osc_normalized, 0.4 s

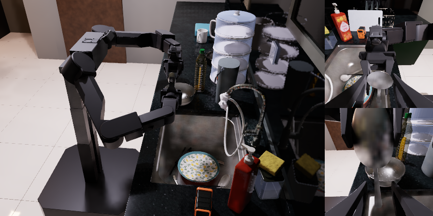R 436 -114 178, 1 99 -17, 100 -1 -2, 39. L 431 -99 252, -1 -95 -32, -100 1 0, 41. Camera 520 -1363 932, -9 82 -56, 99 11 0

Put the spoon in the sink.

[-0.002, 0.041, 0.001, -0.003, -0.002, 0.003, 0.21, 0.001, 0.002, 0.001, 0.000, 0.000, 0.000, 1.00]
